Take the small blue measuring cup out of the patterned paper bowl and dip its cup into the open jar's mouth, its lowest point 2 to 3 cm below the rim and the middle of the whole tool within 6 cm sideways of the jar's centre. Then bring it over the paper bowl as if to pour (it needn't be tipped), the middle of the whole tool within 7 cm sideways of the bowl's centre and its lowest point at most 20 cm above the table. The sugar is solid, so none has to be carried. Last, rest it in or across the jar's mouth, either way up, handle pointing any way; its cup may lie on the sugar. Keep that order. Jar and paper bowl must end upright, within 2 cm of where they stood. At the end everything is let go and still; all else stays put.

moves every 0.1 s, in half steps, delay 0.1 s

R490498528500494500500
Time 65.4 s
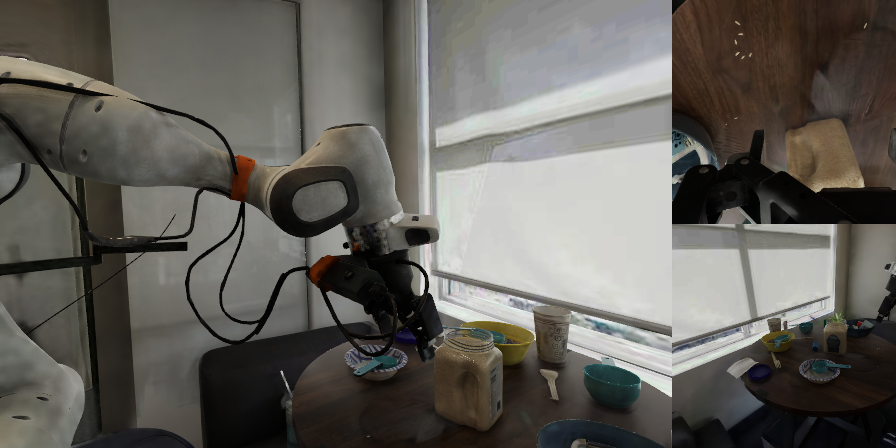C504 R526561387524596515450499587089e394488344

R483496558500488500500
R483496558500488500500
R478498570500484500500
R476500577500484500500
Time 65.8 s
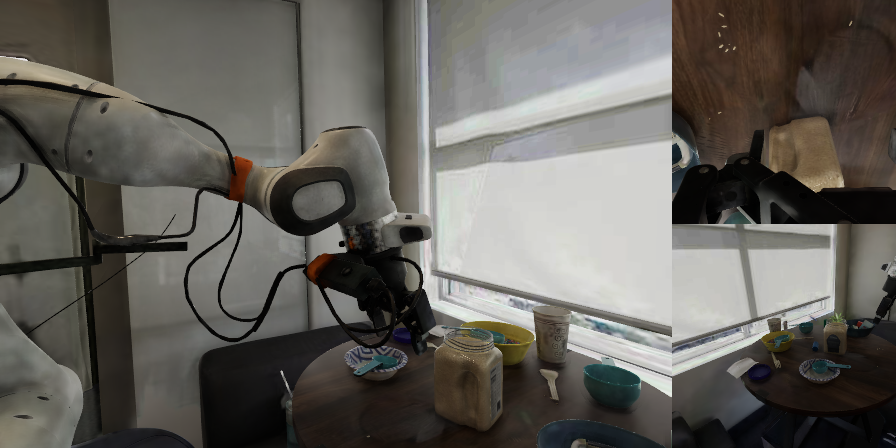C504 R524561393524596516446500584089e394488344

R474502588502482499500
R479502567502486499500
R482506569502486499500
R481510571502484499500
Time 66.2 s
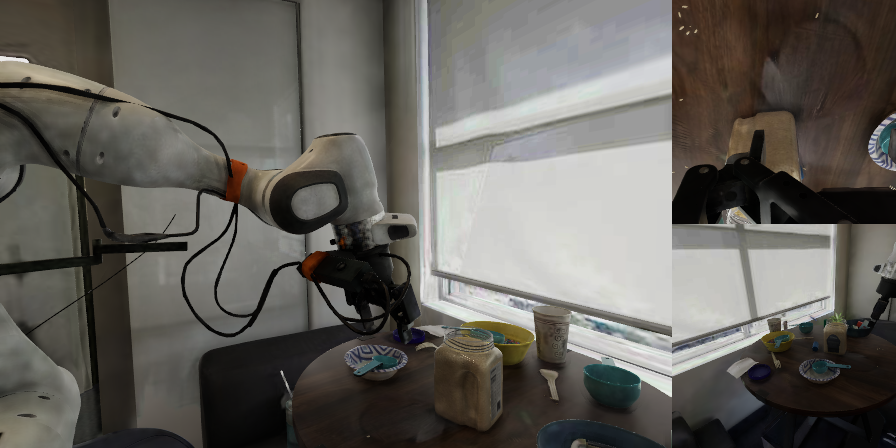C504 R520561404523596517439500579089e395488345

R479514584502482499500
R483512566502484499500
R484518568502484499500
R483524571502482499500
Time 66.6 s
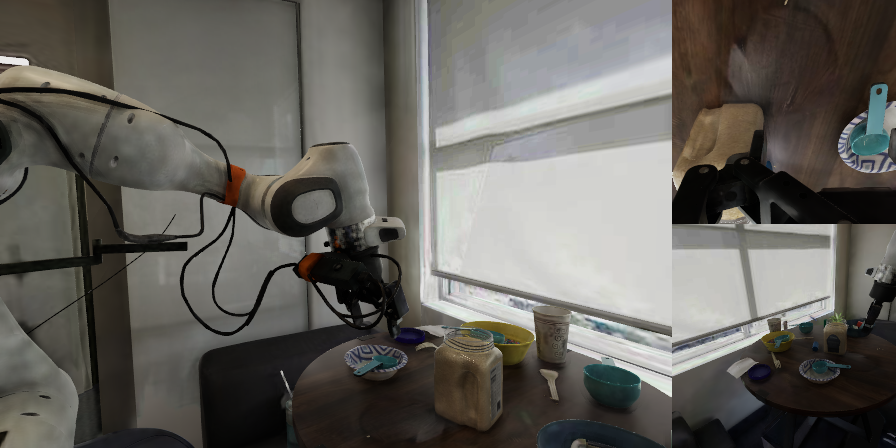C504 R516563415521596519433500574089e397488346

R480528582502480499500
R485522564502484499500
R487524557502484499500
R489524550502484499500
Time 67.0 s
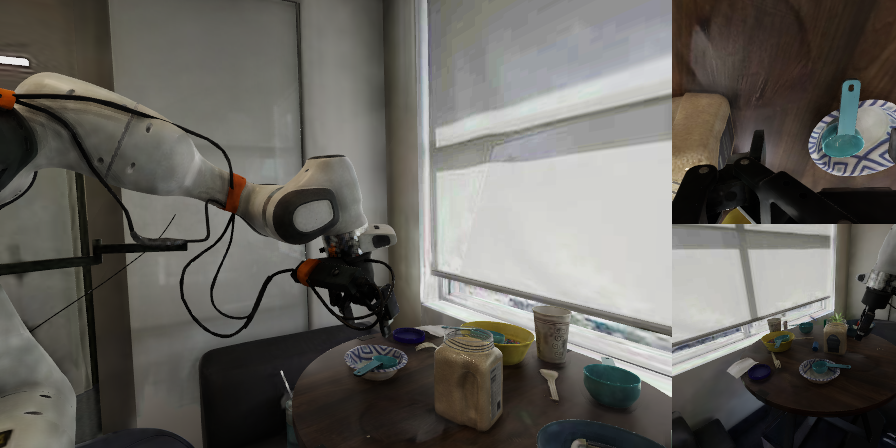C504 R513567425520596520428500569089e399487348

R489524550502484499500
R489524545502486499500
R492516534502490499500
R494514527502490499500
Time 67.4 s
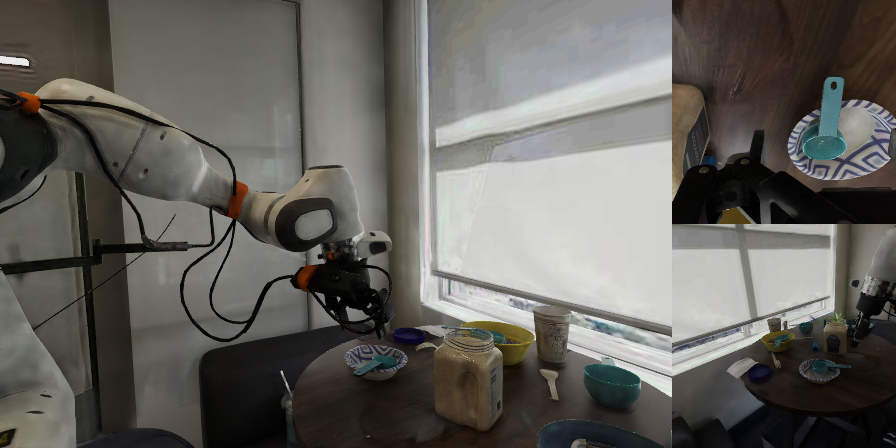C504 R512571431519596521424500565089e402487350

R495512525502490499500
R495512523502492499500
R495512523502492499500
R495512523502492499500
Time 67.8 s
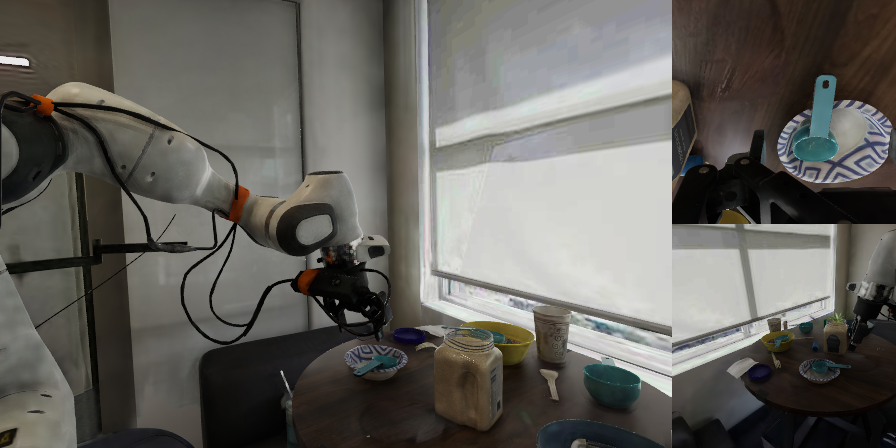C504 R511573434518596522422501563089e403487352

R495510523504492499500
R496510520504492499500
R497506516502494499500
R497504511
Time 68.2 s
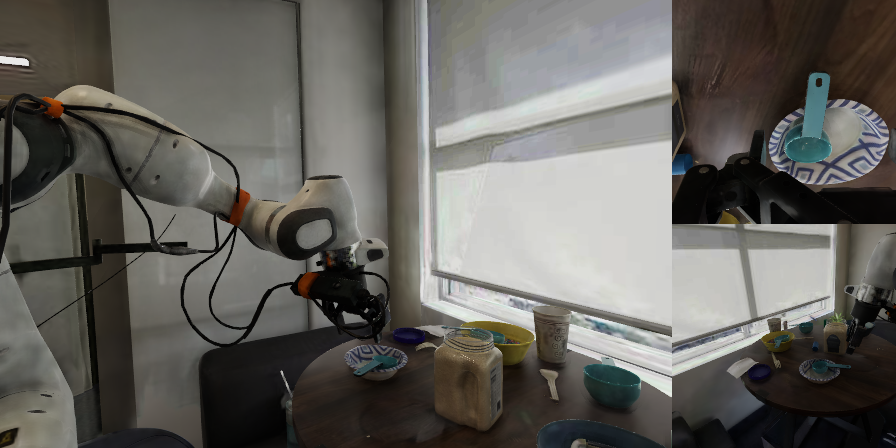C504 R510575436518596522421501561089e404487352

R499500509
R500498506
R500498506
R500498506
R500498506
R499498504
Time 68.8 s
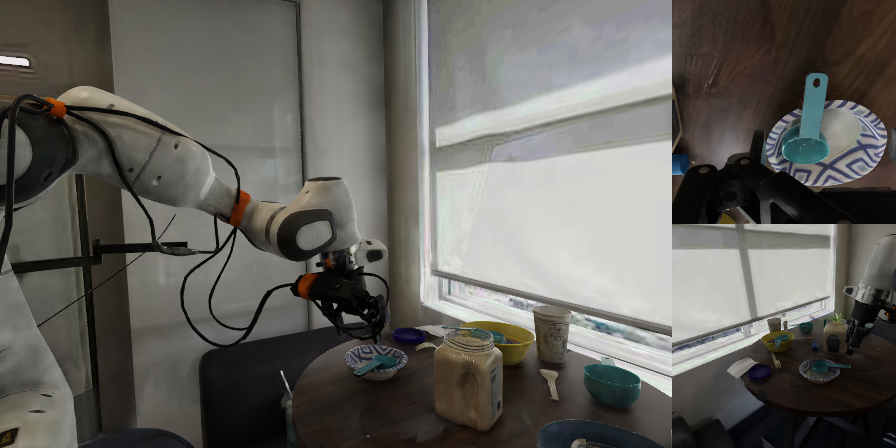C504 R510575437518596522420501560089e404487353

hold
hold
hold
hold
